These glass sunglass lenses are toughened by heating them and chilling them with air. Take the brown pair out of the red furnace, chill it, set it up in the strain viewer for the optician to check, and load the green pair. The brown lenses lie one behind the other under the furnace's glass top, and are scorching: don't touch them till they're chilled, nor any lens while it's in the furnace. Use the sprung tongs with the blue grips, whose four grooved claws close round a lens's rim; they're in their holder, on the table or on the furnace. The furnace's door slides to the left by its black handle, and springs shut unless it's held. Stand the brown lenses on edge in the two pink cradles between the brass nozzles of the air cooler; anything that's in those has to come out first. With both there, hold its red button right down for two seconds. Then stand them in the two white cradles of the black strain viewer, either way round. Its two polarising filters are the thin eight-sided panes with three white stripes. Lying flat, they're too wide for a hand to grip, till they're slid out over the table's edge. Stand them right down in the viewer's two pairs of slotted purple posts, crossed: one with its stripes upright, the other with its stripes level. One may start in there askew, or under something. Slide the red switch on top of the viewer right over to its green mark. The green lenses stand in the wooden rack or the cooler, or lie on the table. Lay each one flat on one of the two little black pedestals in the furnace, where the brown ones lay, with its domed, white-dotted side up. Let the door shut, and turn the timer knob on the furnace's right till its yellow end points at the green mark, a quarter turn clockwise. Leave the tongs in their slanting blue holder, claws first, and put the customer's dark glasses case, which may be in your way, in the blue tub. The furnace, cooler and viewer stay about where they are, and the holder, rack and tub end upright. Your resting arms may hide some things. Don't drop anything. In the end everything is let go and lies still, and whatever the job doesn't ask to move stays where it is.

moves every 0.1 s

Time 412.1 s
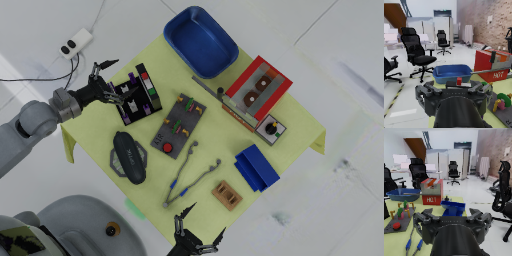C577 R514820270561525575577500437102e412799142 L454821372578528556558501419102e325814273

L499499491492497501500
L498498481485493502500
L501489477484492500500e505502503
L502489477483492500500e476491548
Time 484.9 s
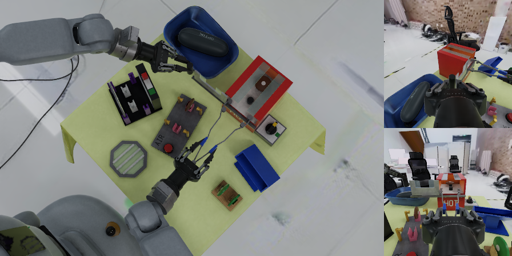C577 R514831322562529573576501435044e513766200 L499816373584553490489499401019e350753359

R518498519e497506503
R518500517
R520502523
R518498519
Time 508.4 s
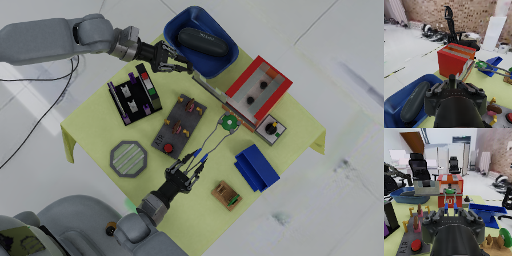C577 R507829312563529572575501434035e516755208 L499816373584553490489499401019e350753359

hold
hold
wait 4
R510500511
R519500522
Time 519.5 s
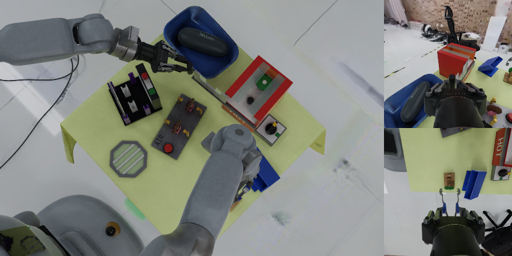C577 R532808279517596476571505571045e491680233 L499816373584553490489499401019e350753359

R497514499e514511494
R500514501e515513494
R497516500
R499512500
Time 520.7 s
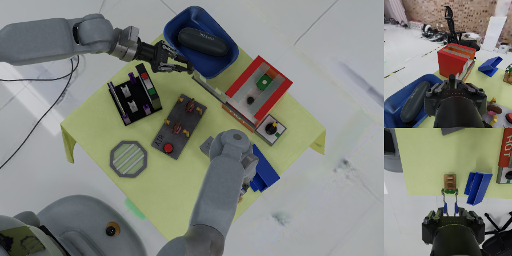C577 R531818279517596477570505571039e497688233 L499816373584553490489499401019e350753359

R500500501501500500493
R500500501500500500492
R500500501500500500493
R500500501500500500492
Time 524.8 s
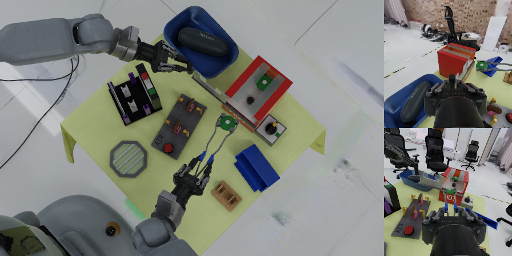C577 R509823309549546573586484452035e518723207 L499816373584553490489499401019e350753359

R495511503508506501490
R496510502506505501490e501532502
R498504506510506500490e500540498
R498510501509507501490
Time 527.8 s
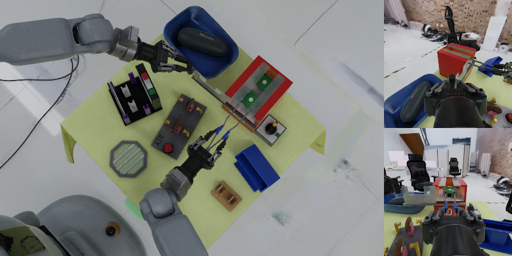C577 R523830329563527573576501434035e514761207 L499816373584553490489499401019e350753359

R501502504
R500500502
hold
hold
R498502501499500501490
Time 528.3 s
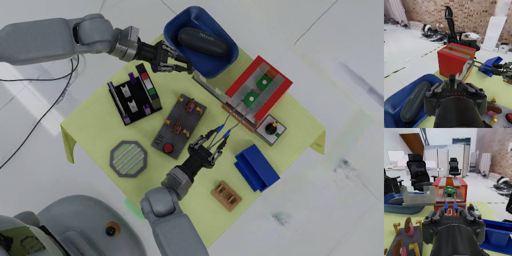C577 R523831330563528573575501434035e514761207 L499816373584553490489499401019e350753359

R498504501
R498502502
R499501502
hold
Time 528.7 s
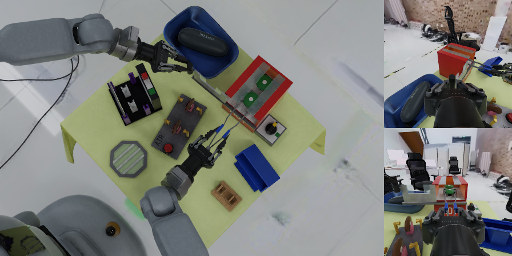C577 R523831330563529572575501434035e514762208 L499816373584553490489499401019e350753359

hold
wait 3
R499500500500501500514
R499500500500501500507
hold
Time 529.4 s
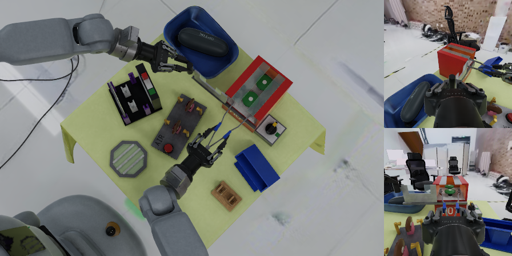C577 R522831331563529572575501434045e514762208 L499816373584553490489499401019e350753359

hold
hold
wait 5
R502489491496501504500 L511500491
R504477482492503509500 L521500483
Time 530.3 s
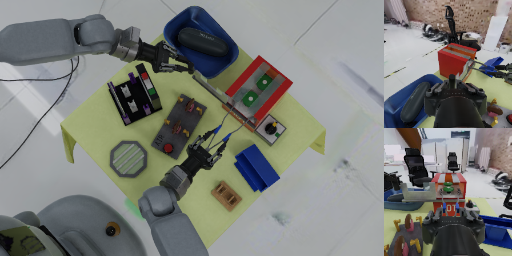C577 R523831327563536569574501433045e515759206 L501816372584553491490499401019e351753359

R505469484494503508500 L523500478
R502469483495502507500 L521500478
R501473476492503508500 L521500478
R502468476492503509500e505480472 L524500476
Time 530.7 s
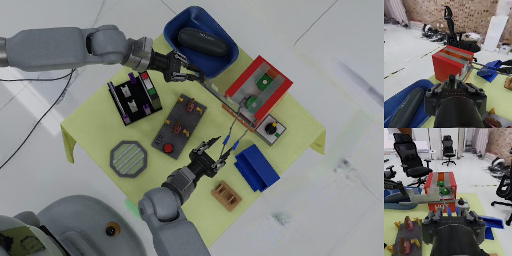C577 R524820319560551561570502429042e518749197 L509816365584553491490500401019e358755359

R499477488497501505500e502491481 L516500483
R501481484496502506500 L516500482
R499483474491503510500 L520500479
R503472478493504507500 L523500477
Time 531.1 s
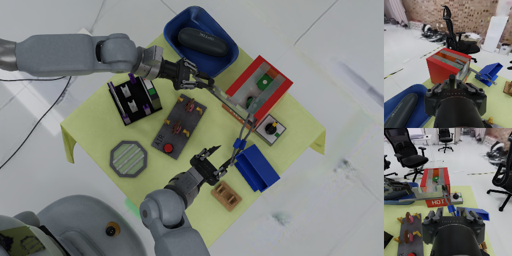C577 R523813310556563553567503426042e519743189 L516816360584553491490500401019e363756358

R501479476492504508500 L519500480
R499487469490504512500 L517499479
R504487479494503508500 L511499485
R504491479494503507500 L506500489500501500525
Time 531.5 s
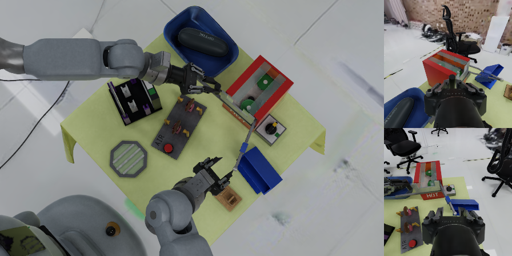C577 R522809300548577542563503423042e519737183 L520816357584553492491500400021e367757357

R500499473491504510500 L505499489500502500525
R504495478493504507500 L503499488499502500519
R504496484495502505500 L497495489499502499506
R503498486496502505500 L492492489
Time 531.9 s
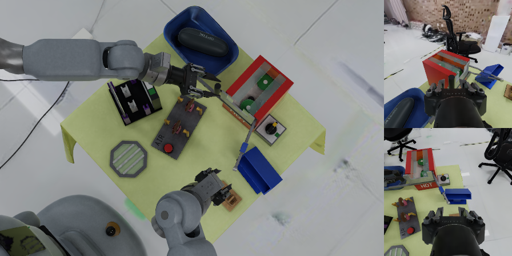C577 R522809291541586532560501420042e518734180 L519815357584553493491501400043e366757357

R504498488496502504500 L490491491
R503498491497502503500e499488497 L493492489
R502499492498501502500e499487497 L495492489
R502499493498501502500 L496492490
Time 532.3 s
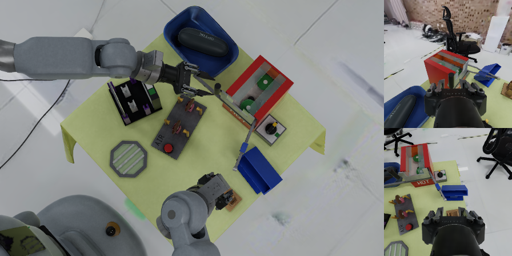C577 R522808288537589528559501419042e518731179 L515813357584553493491501400043e362756358

R502500492498501503500 L497493490
R502500493498501502500 L497494490e497492502
R502500493498502502500 L497493490e497491503
R501499496 L498495491
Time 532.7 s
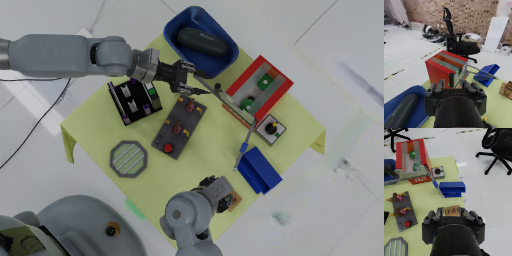C577 R522809285535590525557500418042e518730178 L513811358584553493491501400043e360753359

R502498498e500491500 L500498489
Re500492500 L502500489
L502500490
L502500490
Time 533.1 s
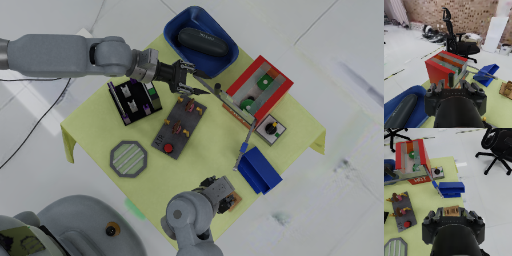C577 R523808285535591524557500418042e518728178 L512811357584553493491501400043e359753359

L502500490
L502500490
L502499492
L502499494
L501500497
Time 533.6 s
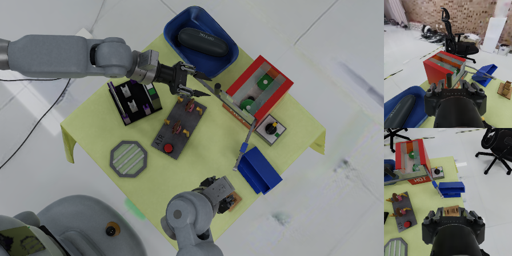C577 R523808285535591524557500418042e518728178 L513811356584553491490500401043e359753359

L501500497
L501500497
L501500497
L501500497
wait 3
R500503507501495494500
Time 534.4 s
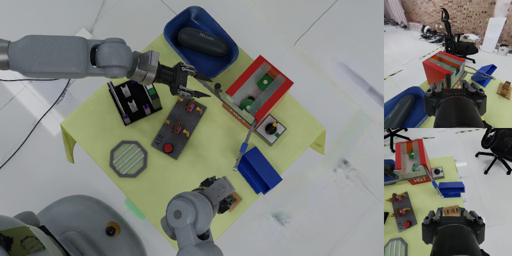C577 R524808285536590525558500418042e518728178 L513811355584553491489500401043e360753359

R500506513502490488500
R495511514501488487500
R494512514501488487500
R495511515501488486500
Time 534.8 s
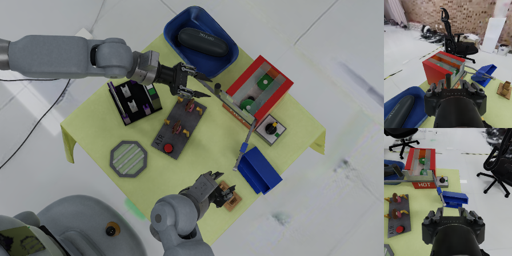C577 R524810292549580535569489428042e518730181 L513811355584553491489500401043e360753359

R495511514501488486500
R494511514501488487500
R495512514501488487500
R496511515501488487500
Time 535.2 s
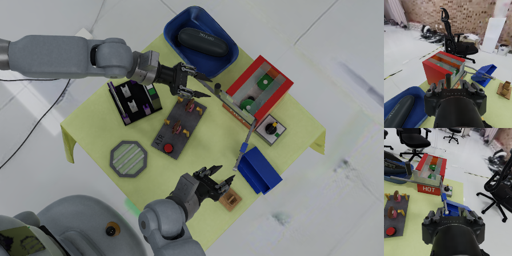C577 R524813298558567546576475440042e519733185 L513811355584553491489500401043e360753359

R495512513501488487500
R496512514502488486500
R496513513501489486500
R497513513501489487500
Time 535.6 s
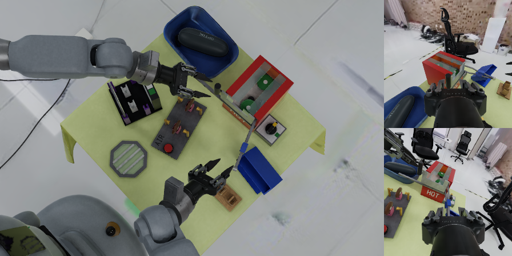C577 R523816305562552559579461453042e519737189 L513811355584553491489500401043e360753359

R498511514501489486500
R499512513501489486504
R498512514501489486500
R500509507500494492500
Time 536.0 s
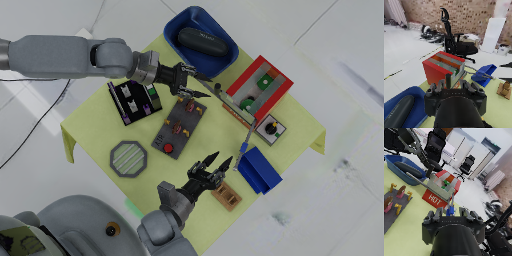C577 R522819310561539569576447463045e519740194 L513811355584553491489500401043e360753359

R500508506500494493500
R499504511501492491500
R499509508500494492500
R499506505500497496500
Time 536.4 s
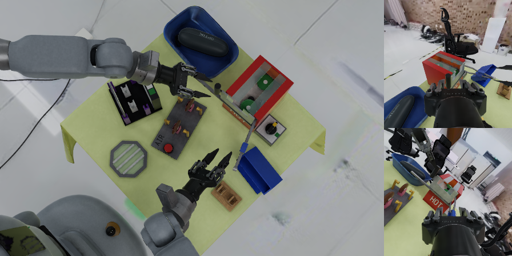C577 R522821313558532574573439469046e519741197 L513811355584553491489500401043e360753359

R500504504501497496500
R499502507501495494500
R499506506500495493500
R499505507501495493500
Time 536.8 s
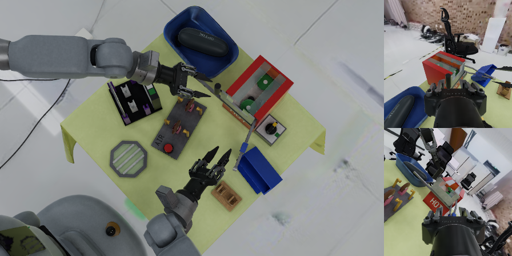C577 R522822316556526579570434473046e519742198 L513811355584553491489500401043e360753359

R500505506501496495500
R500503503500498498500
hold
Re500504497
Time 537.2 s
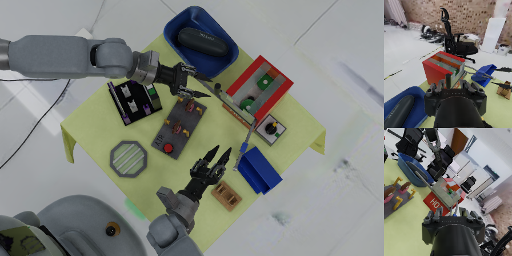C577 R522823317554524580569432474046e519743199 L513811355584553491489500401043e360753359

Re500504497
hold
Re499511489
Re497521478
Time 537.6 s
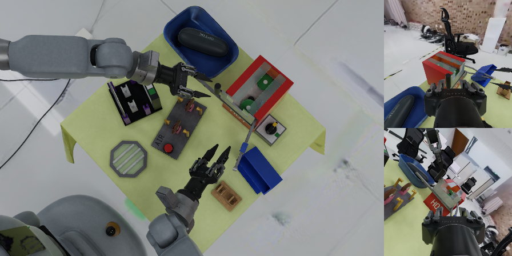C577 R522822317554524581568432475046e518746196 L513811355584553491489500401043e360753359

R502502498e495526474
R502501499e493527475
R502501499e492527476
R502501498e490527477
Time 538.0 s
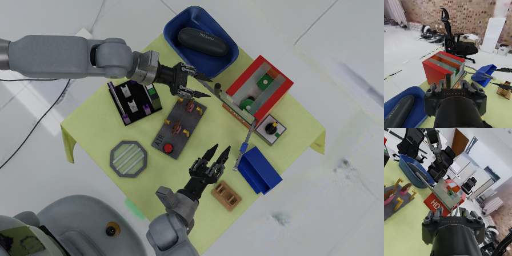C577 R521822317554524581569432475046e516757186 L513811355584553491489500401043e360753359

R502502498e488528477
R502501498e487528479
R502501498e485528480
R502501498e484528481
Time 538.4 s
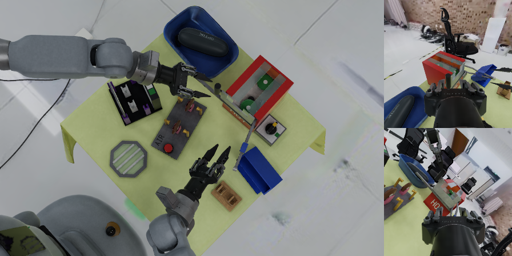C577 R521822317554524581568432475046e510768177 L513811355584553491489500401043e360753359

R502502498e482528482
R502502498e481527484
R502502498e479527485
R501501499e478528487
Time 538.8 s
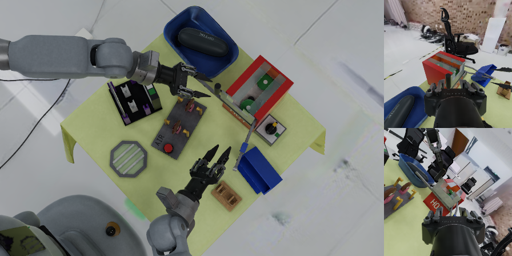C577 R522822317554524581568431475046e502778171 L513811355584553491489500401043e360753359

Re476528489
Re475527490
R501502499e474526491
R501502499e473526493
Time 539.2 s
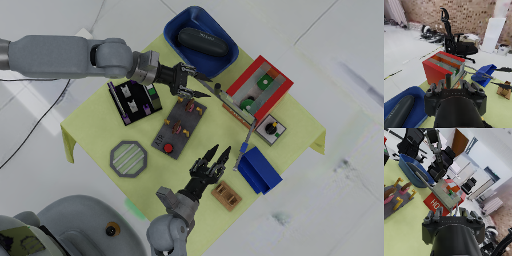C577 R522822317554524581568431475046e492789167 L513811355584553491489500401043e360753359

R501502499e472525494
R501502499e471524496
R501502499e470524497
R502502498e470523499
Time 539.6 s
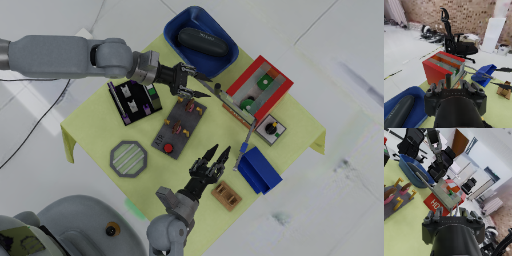C577 R521822317554524581568431475046e481798165 L513811355584553491489500401043e360753359

R502502498e469522500
R502501499e468521502
R501501499e468520504
Re467519505
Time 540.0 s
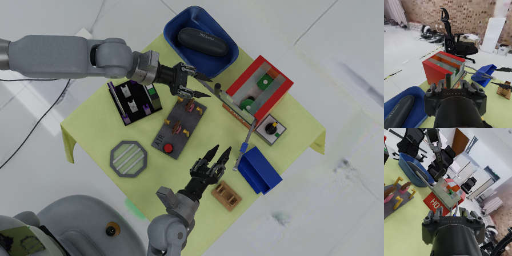C577 R522823317554524580568431475046e469806166 L513811355584553491489500401043e360753359

Re467518507
Re467516509
Re470514509
hold
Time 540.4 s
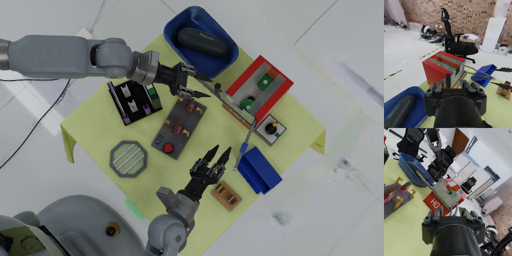C577 R522823317554524580568431475046e457812169 L513811355584553491489500401043e360753359

hold
hold
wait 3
R503504502498502492500
R506508503496503484500
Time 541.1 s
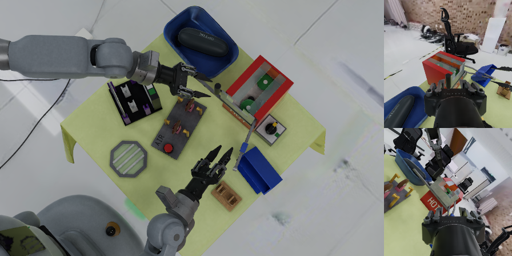C577 R524823317558521579561425474046e456813170 L513811355584553491489500401043e360753359

R504514506494503483500
R506513505494504483500
R506512505495505483500e491507515
R506514504494505483500e488507515
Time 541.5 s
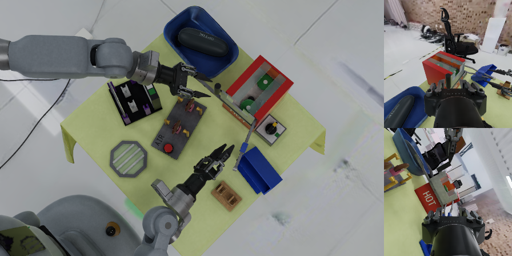C577 R526826319567509574538410477046e455814174 L513811355584553491489500401043e360753359

R506515504494504484500
R508514503494504484500
R506510501497503490500
R504509502497503492500e492504511
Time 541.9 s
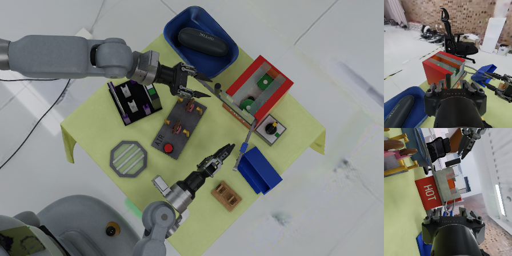C577 R528830320571500570519403482046e454816179 L513811355584553491489500401043e360753359

R505506502496503489500e491505513
R505509502497503490500
R505506500498502494500
R504505501498502494500
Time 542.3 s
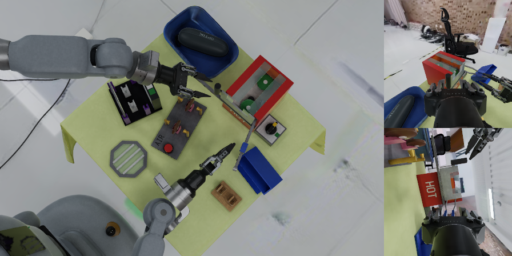C577 R530833320573494568506401485046e452817183 L513811355584553491489500401043e360753359

R505503501498503491500
R505507502497503490500
R504507502497503492500
R502504501498502496500e495502507
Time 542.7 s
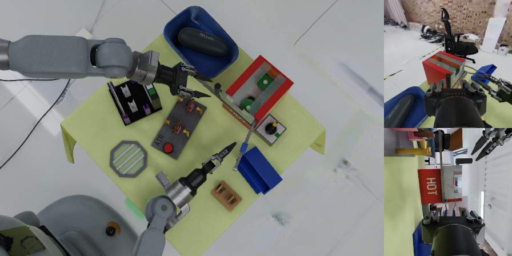C577 R531834321574487566494401488046e452817187 L513811355584553491489500401043e360753359

R501501500e494502503
hold
hold
hold
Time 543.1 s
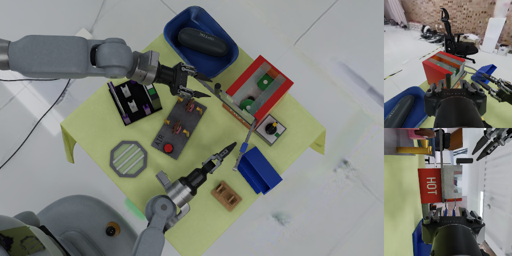C577 R532834321574487566493401488046e451818187 L513811355584553491489500401043e360753359

hold
R506501500500499501500
R512501500
R515499498
R513499498
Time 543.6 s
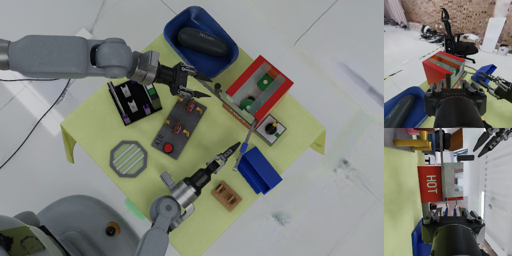C577 R535835321574488567494401488046e452817188 L513811355584553491489500401043e360753359

R509500497
R509499496
R509499495
R509499495
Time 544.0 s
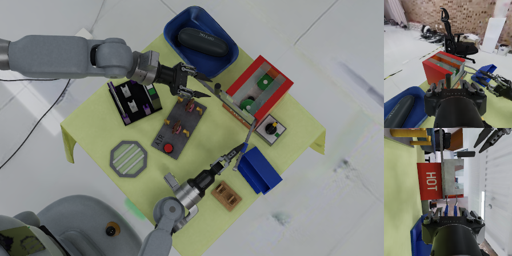C577 R538835320574488567494401488046e453817187 L513811355584553491489500401043e360753359

R507500496
R504499498500500501490
R502499499500500501490
R502497499500500500489
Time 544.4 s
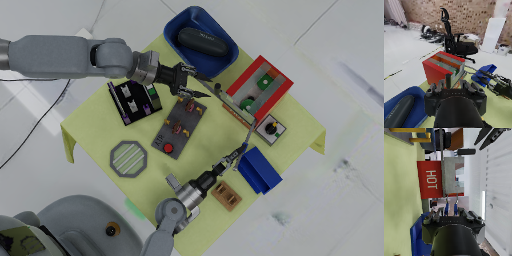C577 R539835319574489567495401489037e454817187 L513811355584553491489500401043e360753359

R501499499500500499494
R501499499500500499494
R501499500500500500494
R501499500500500500491
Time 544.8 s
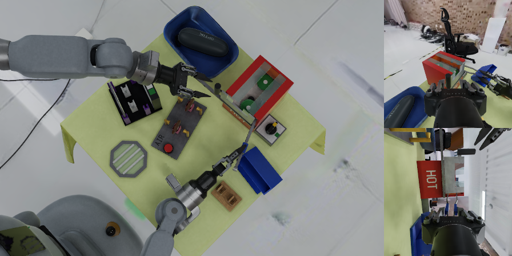C577 R539835319574489567495401489034e454817187 L513811355584553491489500401043e360753359

R501499500500500500491
R501499500500500500489
hold
hold
